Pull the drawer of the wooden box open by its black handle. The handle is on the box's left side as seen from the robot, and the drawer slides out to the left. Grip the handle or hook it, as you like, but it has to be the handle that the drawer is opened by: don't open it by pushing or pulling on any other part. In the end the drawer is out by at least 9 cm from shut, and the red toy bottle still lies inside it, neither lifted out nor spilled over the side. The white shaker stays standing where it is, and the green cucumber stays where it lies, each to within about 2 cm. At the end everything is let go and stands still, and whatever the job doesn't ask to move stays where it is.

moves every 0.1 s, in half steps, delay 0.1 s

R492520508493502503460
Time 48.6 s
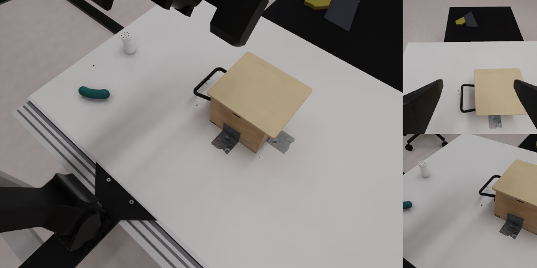C562 R508563335550565557576498435079

R483538516483504505460
R475566524471506508467
R469582529464508511489
R470592530462508512508
R472590532462508514500
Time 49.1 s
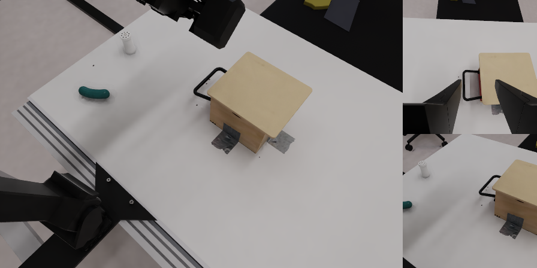C562 R501578340547580537574487434040

R480592528462508514500
R482594525462508512500
R493586518465508511500
R499572513471506508500
R506550508481504506500
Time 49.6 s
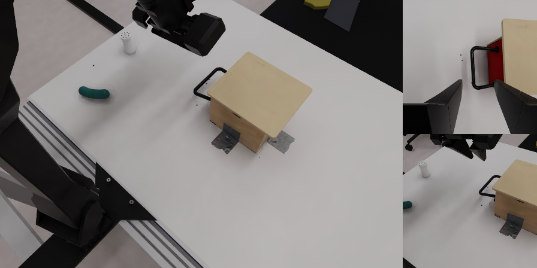C562 R497599345539592507572474435039

R508536503486504504500
R507518501493502503500
R504510500
R503504501
hold
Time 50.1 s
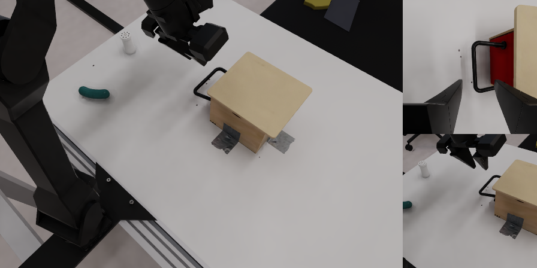C562 R498604346537593500571471436039

hold
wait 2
R506514499498502501500
R510530498
R514546498
R517554499
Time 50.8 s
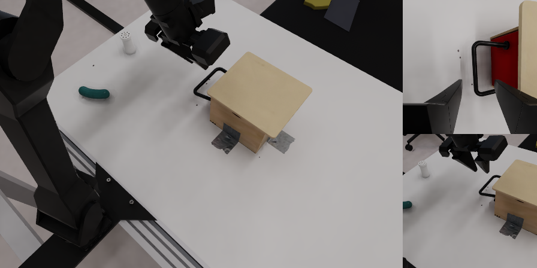C562 R500609345537593499571471436039

R519552498
R517548499500502500500
R515538500
R511530500
R506520499
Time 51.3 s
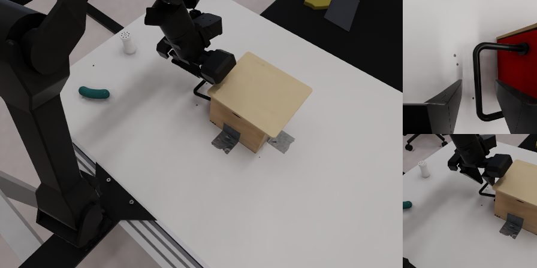C562 R504620345537593499571471435039

R503512501
R502504499498502501462
R500502500498502501462
R500500500500500500477
R502500499500500500494
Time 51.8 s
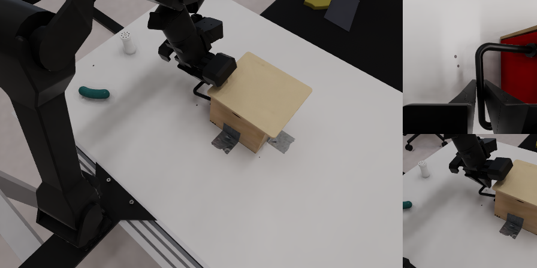C562 R504621345536593498571471436007

R501500497500500500494
R502498499500502500494
hold
hold
hold
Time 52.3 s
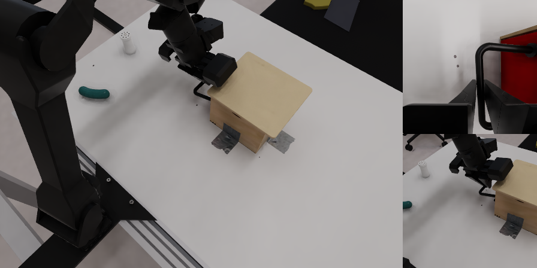C562 R504621345536593498571471436007

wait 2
R493500505
R488500512
R475500522
R466500528
R458500533
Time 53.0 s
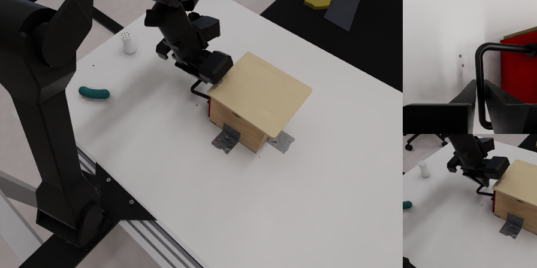C562 R499621349537593497570470435007

R456500534
R455500537
R457500536
R455500537
R455502537
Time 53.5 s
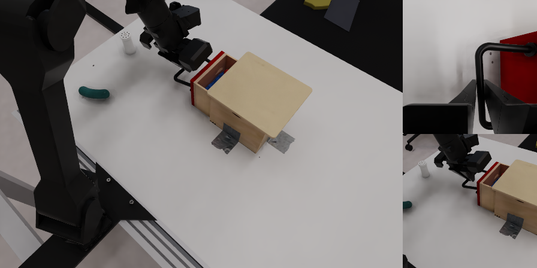C562 R490621357537593497570470435007

R461500532
R466500528
R476502519
R484500513
R492500506
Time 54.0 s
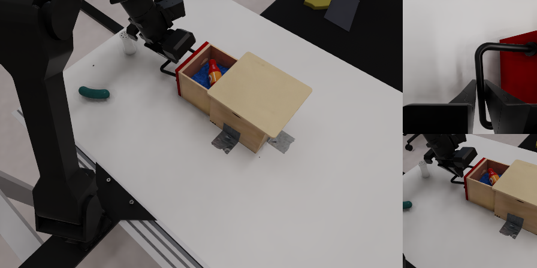C562 R483621362538593497570469436007

R495500504
R497500503
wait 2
R499500503502498499533
R499500503502498499533
R498498501500500500527
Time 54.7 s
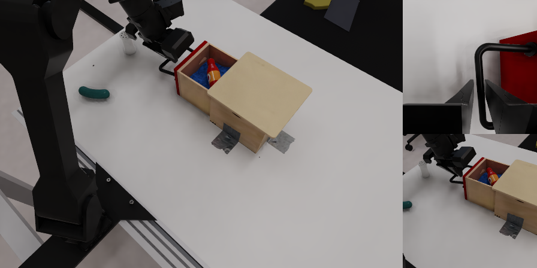C562 R483621363538593498570470435033

R497494497498500501506
R491478499
R484464498
R478448499
R475440498
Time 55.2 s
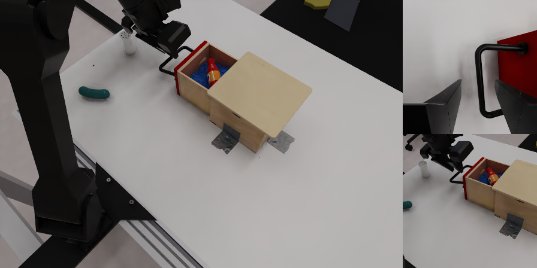C562 R480613363538593497570470435039

R476442499
R478448501
R485464500
R491476499
R497490497
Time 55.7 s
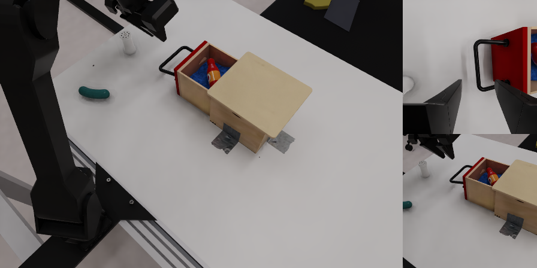C562 R476603363538593498570470435039

R499496498
hold
hold
hold
hold
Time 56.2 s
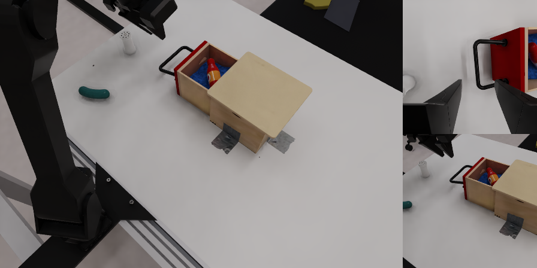C562 R476603363538593498570470435039

hold
hold
hold
hold
hold
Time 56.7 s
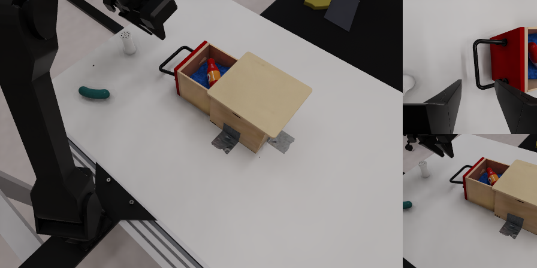C562 R476603363538593497570470435039

hold
hold
hold
hold
hold
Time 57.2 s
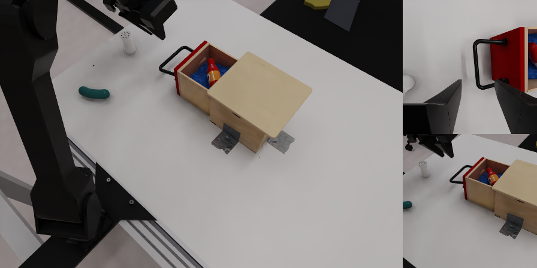C562 R476603363538593497570470435039

done
